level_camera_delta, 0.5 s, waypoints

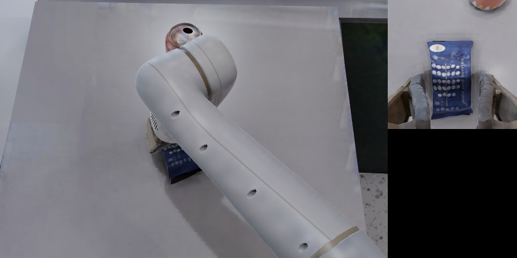R -26 899 530, -7 97 25, 96 -1 29, 78. Camera 926, 0 85 52, 100 0 0

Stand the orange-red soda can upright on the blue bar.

R517423546524500507523
